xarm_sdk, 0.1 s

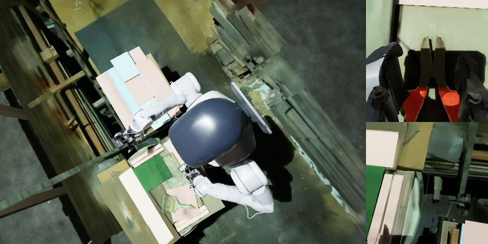R 465 -238 230, 83 13 -54, 14 -99 -3, 120. L 206 126 33, 8 -46 -88, -99 -17 0, 46. Camera 175 -4 1297, -9 -14 -99, -84 55 0
right.set_servo_cartesian([464.5, -238.3, 230.0, -176.7, -57.2, 5.3])
right.set_gripper_position(850)
left.set_servo_cartesian([205.6, 126.5, 33.3, -179.9, -27.8, -80.4])
left.set_gripper_position(324)

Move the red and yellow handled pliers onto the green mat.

left.set_servo_cartesian([205.4, 125.5, 25.4, -180.1, -27.9, -80.3])
left.set_gripper_position(315)
